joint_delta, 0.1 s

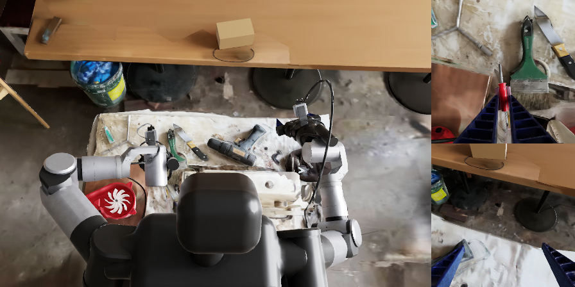R joints -17 -36 1 -89 -47 46 -106, 530 -319 169, 77 22 -61, 29 -96 3, 103. L joints -62 57 -79 -119 40 79 -7, 361 189 146, 38 13 -92, 20 -98 -5, 16. Camera -27 -11 1427, 33 -1 -94, 0 -100 1

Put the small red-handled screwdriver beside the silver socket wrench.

L551437525634452447572484
